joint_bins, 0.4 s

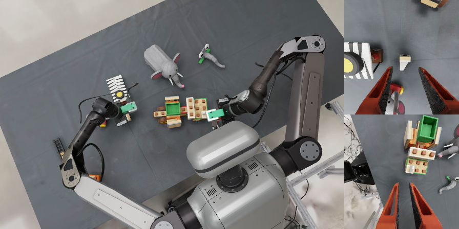R joints 48 137 -21 -12 -77 44, 246 -129 229, 16 29 -94, 96 -28 7, 21. L joints -29 143 -87 5 75 41, 479 217 82, -2 -17 -99, -99 12 0, 52. Camera 151 139 1281, 18 -10 -98, -49 -87 0

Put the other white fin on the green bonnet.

128 128 128 128 128 128 54 129 129 127 129 127 128 132
